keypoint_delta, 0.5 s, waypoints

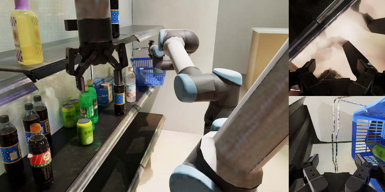R 42 304 1912, -20 11 97, 0 99 -11, 75. L -107 177 560, 4 100 -3, 84 -1 55, 85. Camera 584, 0 34 94, 100 0 0

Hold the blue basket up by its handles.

R497499505506498498507489505
